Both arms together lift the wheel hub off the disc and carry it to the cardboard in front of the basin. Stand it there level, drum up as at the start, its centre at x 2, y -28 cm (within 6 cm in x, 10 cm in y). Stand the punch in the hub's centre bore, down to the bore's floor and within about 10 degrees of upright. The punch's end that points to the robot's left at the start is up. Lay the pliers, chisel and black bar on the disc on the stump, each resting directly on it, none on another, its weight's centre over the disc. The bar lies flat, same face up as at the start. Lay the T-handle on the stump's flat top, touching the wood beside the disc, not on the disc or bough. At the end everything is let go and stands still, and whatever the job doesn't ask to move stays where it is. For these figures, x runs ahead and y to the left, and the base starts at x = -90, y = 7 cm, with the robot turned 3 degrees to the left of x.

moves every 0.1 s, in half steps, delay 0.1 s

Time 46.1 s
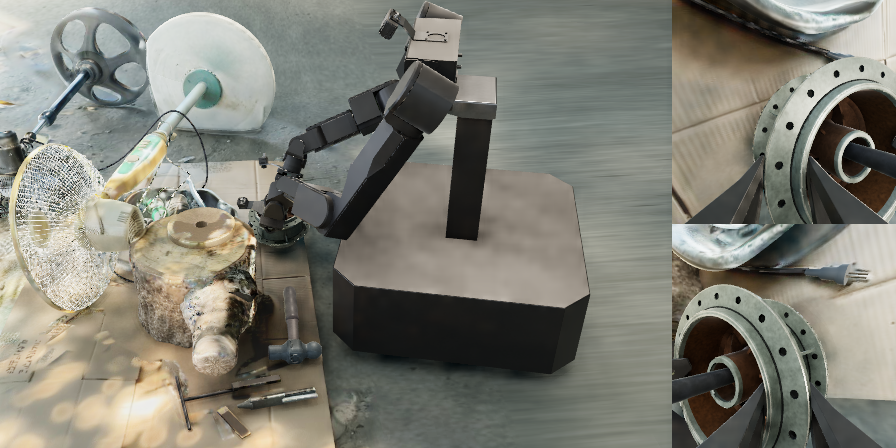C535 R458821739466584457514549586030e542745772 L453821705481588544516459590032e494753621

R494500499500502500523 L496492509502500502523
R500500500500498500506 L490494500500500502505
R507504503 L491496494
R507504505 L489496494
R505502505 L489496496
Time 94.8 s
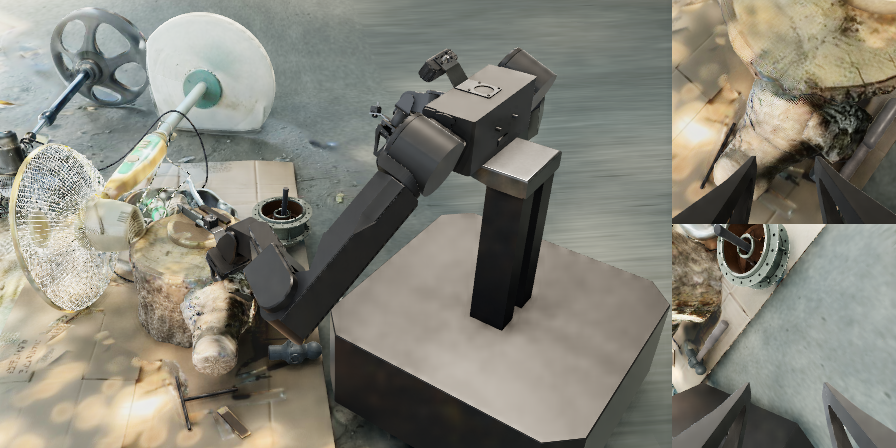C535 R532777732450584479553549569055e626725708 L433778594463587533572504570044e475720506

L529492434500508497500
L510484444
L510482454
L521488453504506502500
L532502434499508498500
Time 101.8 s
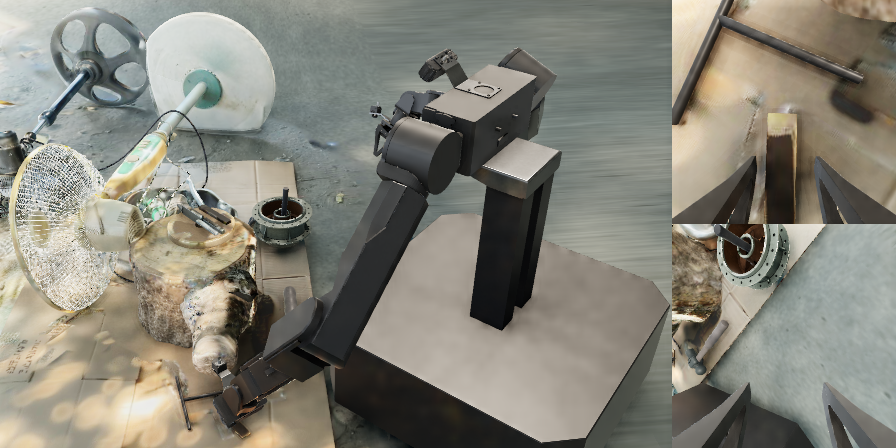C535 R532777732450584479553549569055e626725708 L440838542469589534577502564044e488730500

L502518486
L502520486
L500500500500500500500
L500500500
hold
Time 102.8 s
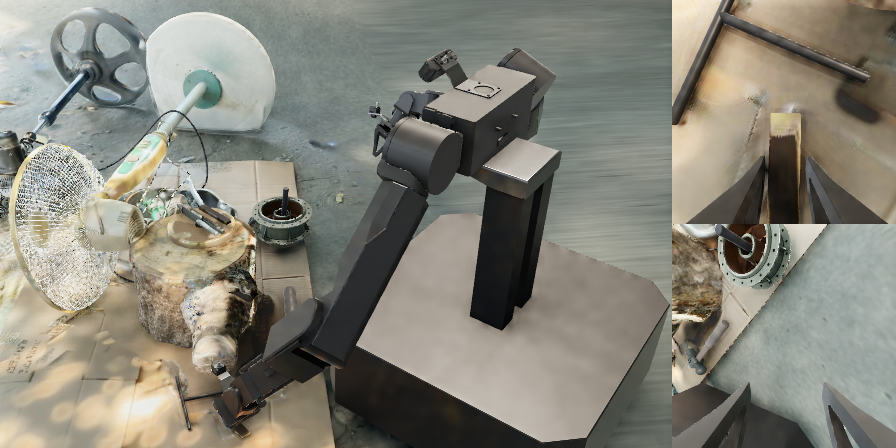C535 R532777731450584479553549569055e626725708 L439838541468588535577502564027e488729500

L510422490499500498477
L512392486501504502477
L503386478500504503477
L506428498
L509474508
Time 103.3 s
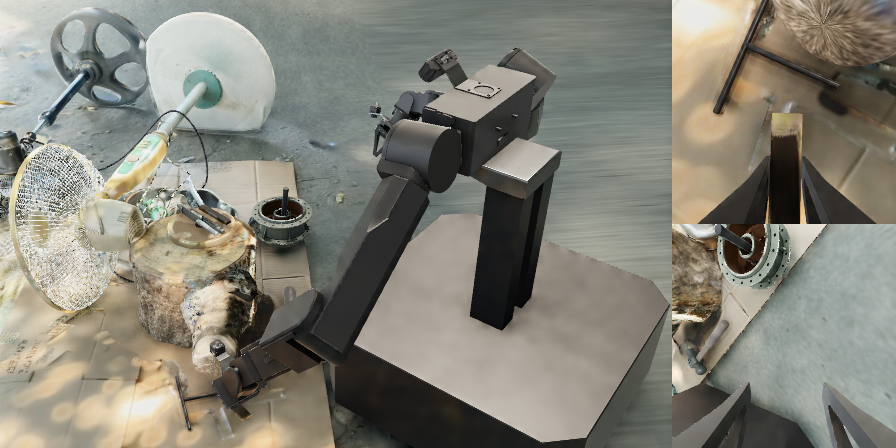C535 R532777731450584479553549569055e626725708 L441820539469589534577502564023e488717490

L507500502
L510506500
L509504498
L509504498
L509504498
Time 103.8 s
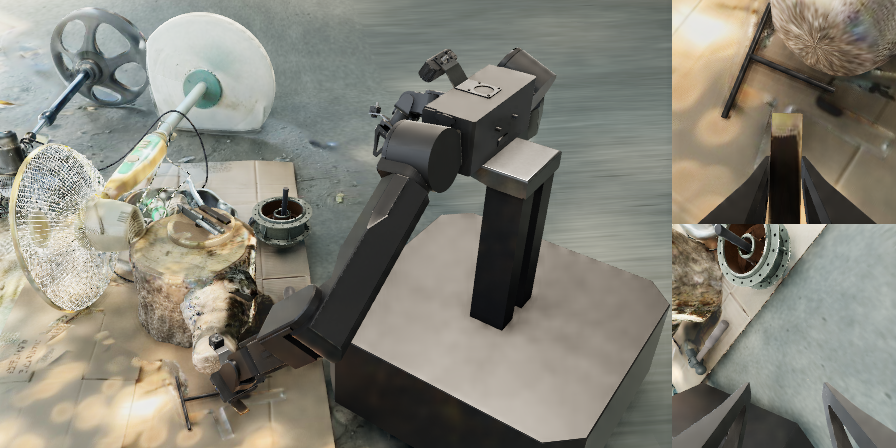C535 R532777731450584479553549569055e626725708 L440818540469588535578503563023e487713489

L504504499
hold
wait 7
L497458515
L497416535500496500490
L497382558
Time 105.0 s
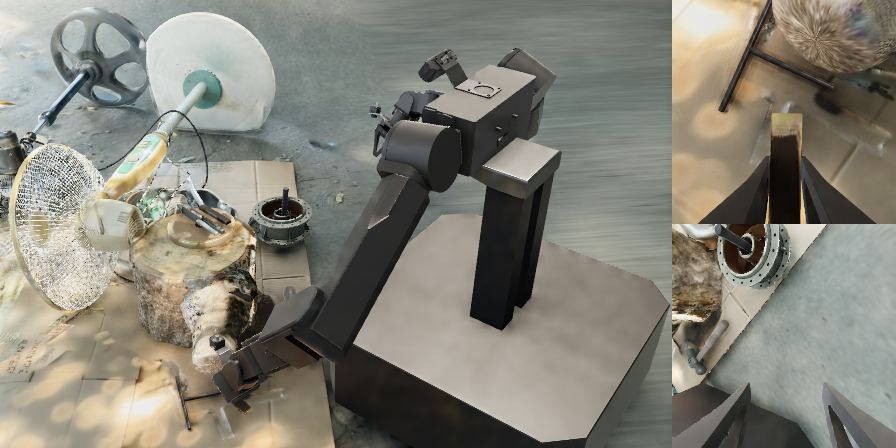C535 R532777731450584479553549569055e626725708 L442816540470589533575501566023e488712488

L488372563504506505490
L491382570504504505490
L498394575
L491406593506504501490
L471408606506504505490
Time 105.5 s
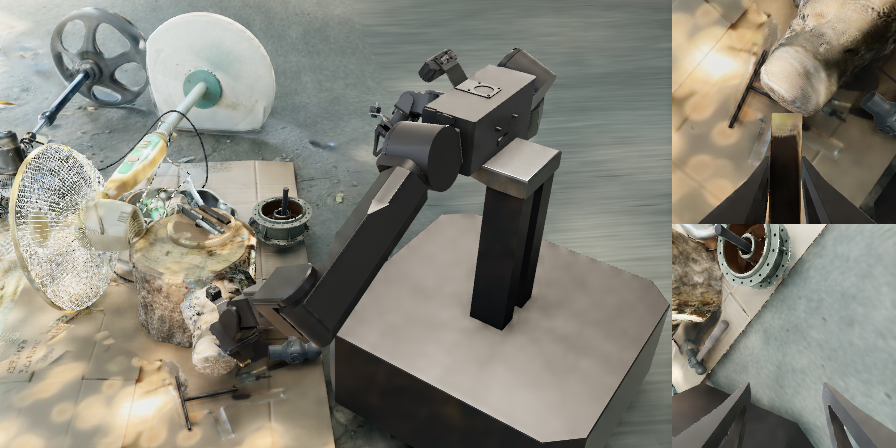C535 R532777731450584479553549569055e626725708 L441792552470591530574502567023e484700486

L455420611510502510490
L466446603508502507490e491560530
L478468588505502504490e490564536
L482474562508502504490
L470472556505500506490
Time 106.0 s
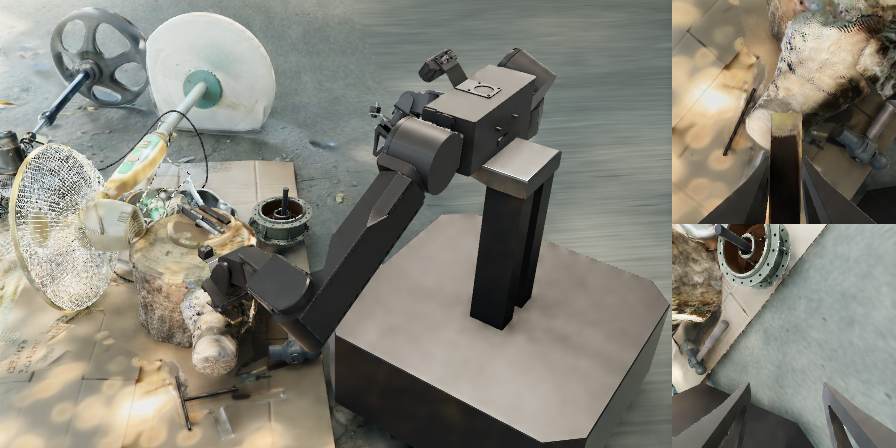C535 R532777731450584479553549569055e626725708 L435780574469589534574501567023e481710493

L467480559
L457474584504500505490
L474488558
L473494546
L466496551
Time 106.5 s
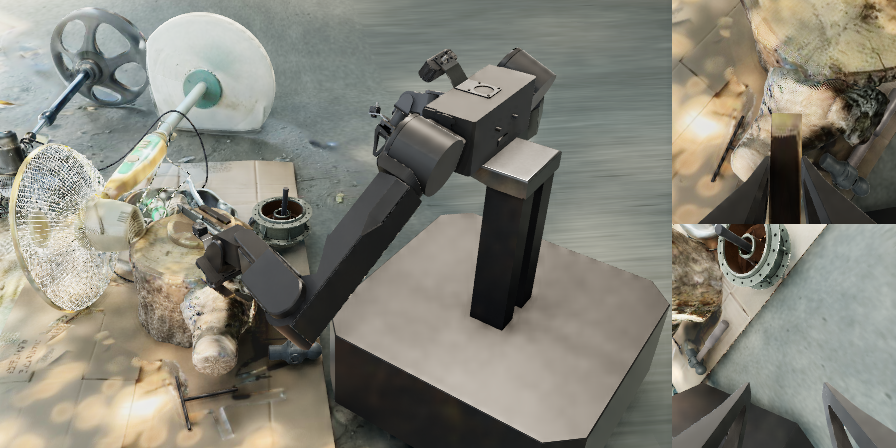C535 R532777731450584479553549569055e626725708 L430777585469589534574501567023e478718501

L451486574502496506490
L470488559504498505490
L475496550
L468498553
L451484571
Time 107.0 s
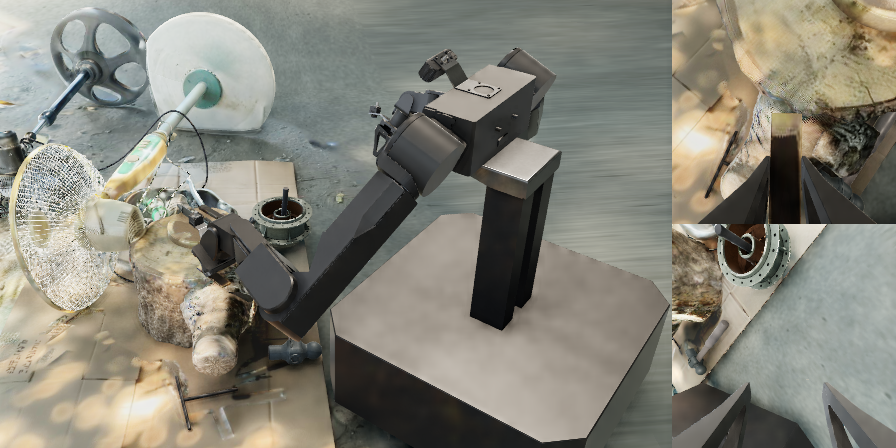C535 R532777731450584479553549569055e626725708 L425777597468589532573502568023e474724512

L469486557
L472494549
L466498551497496502490
L452484568498496504490e477512578
L471482561
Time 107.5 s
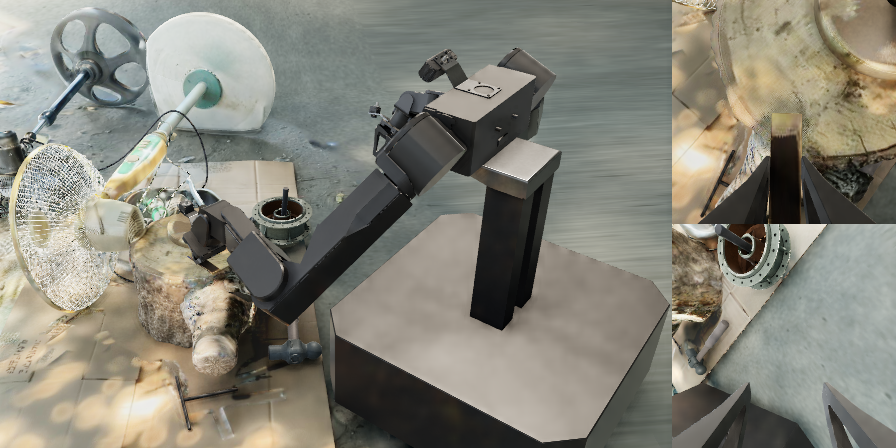C535 R532777731450584479553549569055e626725708 L418777610467589531572503569023e469727525

L473490554
L462490552500496503490
L448480566499494506490
L466482554
L476492557
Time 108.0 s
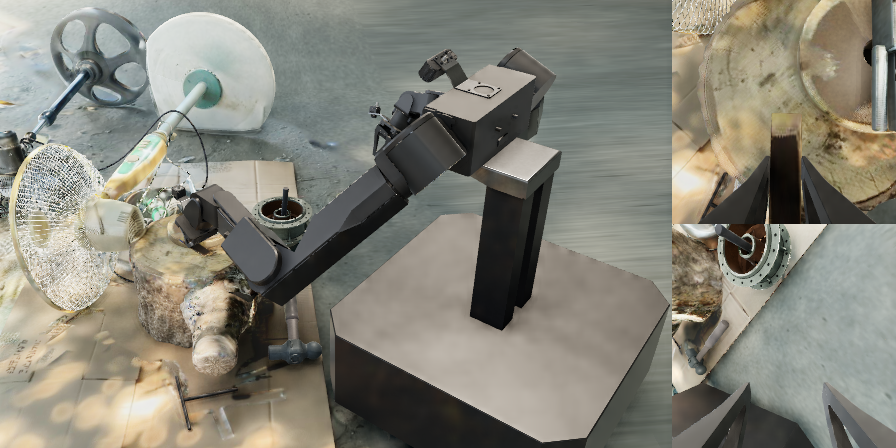C535 R532777731450584479553549569055e626725708 L413775624466588532571502570023e466729540

L466496554
L453486567
L469478555
L471492551
L465508550498498504490
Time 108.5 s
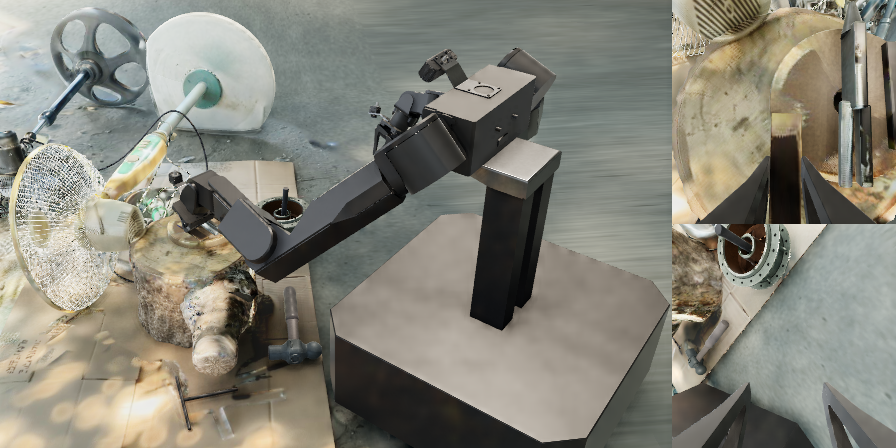C535 R532777731450584479553549569055e626725708 L409775638467588533572501569023e463727555

L458506553497494502490
L471492548
L478502530
L476516511496498505490
L478522507495498504490
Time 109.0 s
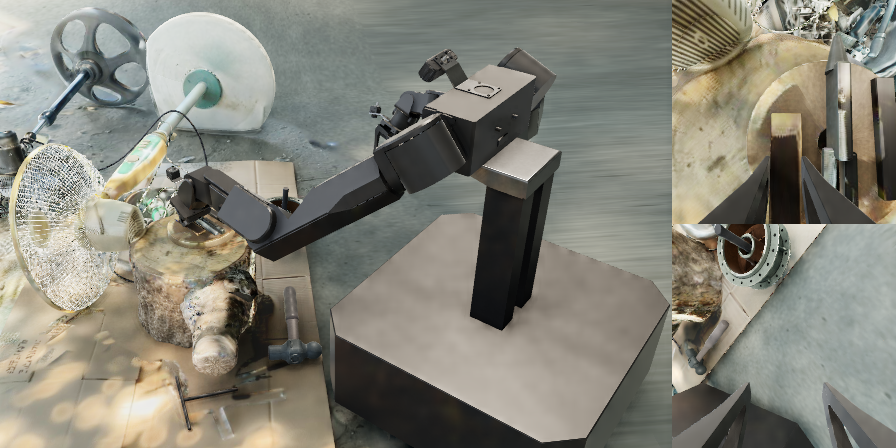C535 R532777731450584479553549569055e626725708 L404779648467588533571500570023e462725567

L480514510
L484500518
L482494516
L480494510
L483498508
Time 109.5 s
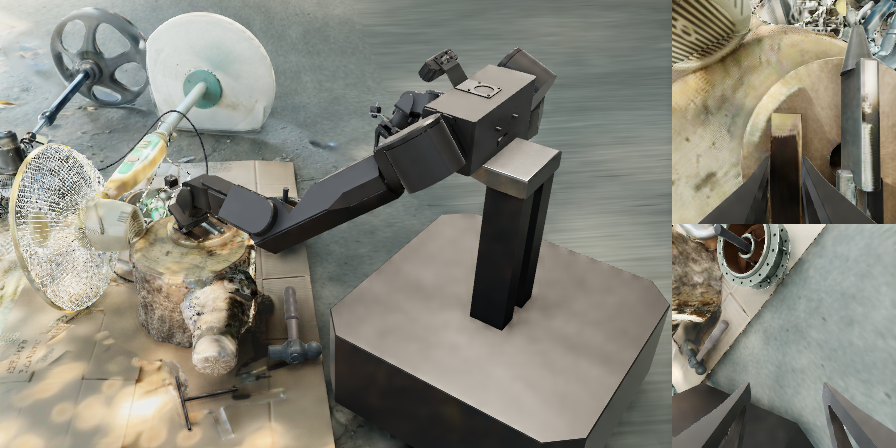C535 R532777732450584479553549569055e626725708 L403785650467588532571501571023e463724572

L486504508
L489508506
L494508502
L495506497
L495504494
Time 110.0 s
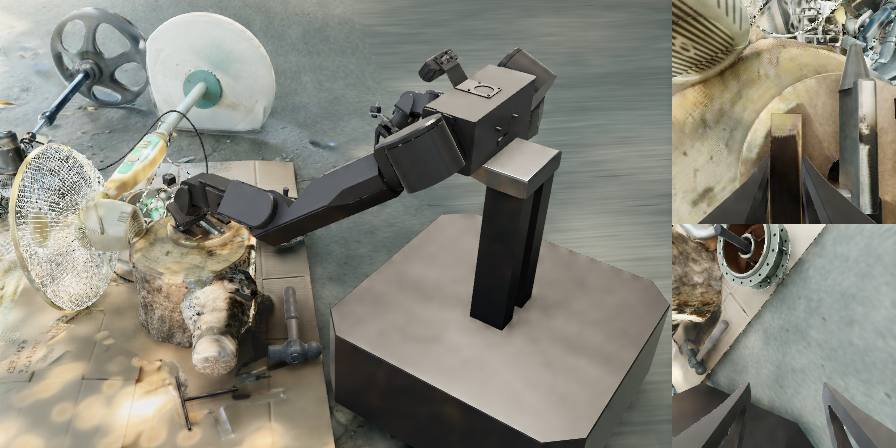C535 R532777732450584479553549569055e626725708 L401785652466588533570501571023e463722576

L495504494
L495504494
L495504494
L495502494
L495502494
L496502495
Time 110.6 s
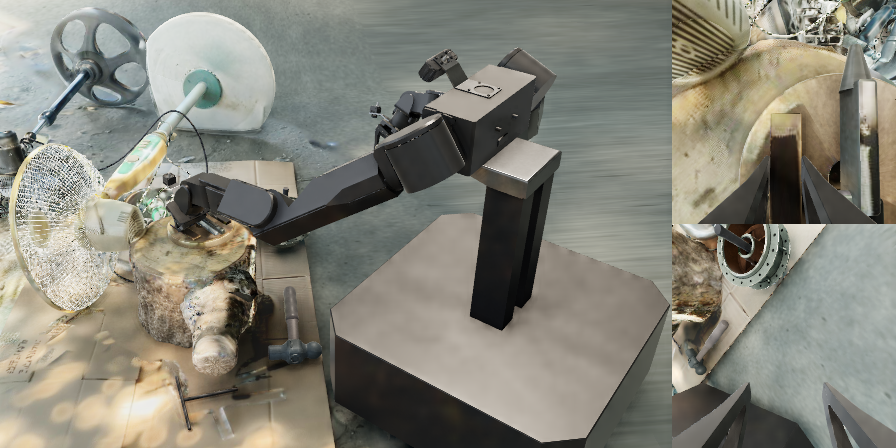C535 R532777732450584479553549569055e626725708 L401785652465588533571502571023e463722576

L496502495
L498502497
L499502496
hold
hold
